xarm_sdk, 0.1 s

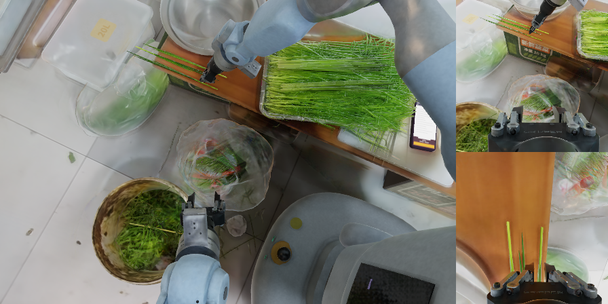R 593 -404 30, 43 5 -90, -1 100 5, 17. L 398 -50 233, 26 -51 -82, -89 -45 0, 49. Camera 311 8 1010, 10 -22 -97, -91 -42 0
right.set_servo_cartesian([592.8, -403.7, 30.1, 176.7, 25.6, 178.9])
right.set_gripper_position(136)
left.set_servo_cartesian([398.0, -50.1, 232.5, 179.9, -34.8, -63.1])
left.set_gripper_position(400)

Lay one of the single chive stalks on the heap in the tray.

right.set_servo_cartesian([592.8, -402.6, 27.2, 176.6, 25.6, 178.9])
right.set_gripper_position(133)
left.set_servo_cartesian([398.1, -50.1, 232.6, 179.9, -34.8, -63.1])
left.set_gripper_position(408)
